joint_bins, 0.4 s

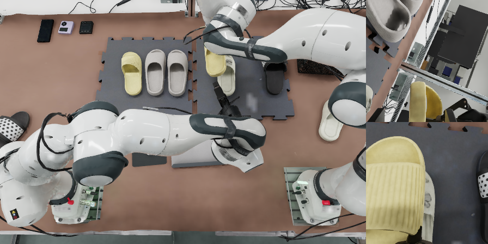R joints 35 30 9 -83 -25 107 52, 570 -134 252, 17 -27 -95, -5 -96 27, 1. L joints -67 49 -19 -81 89 84 118, 376 -103 231, 95 27 -19, 7 39 92, 67. Camera -44 24 1036, 32 2 -95, 0 -100 -2

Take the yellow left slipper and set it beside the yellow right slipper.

131 118 129 113 126 131 135 0 128 128 128 128 128 128 128 193
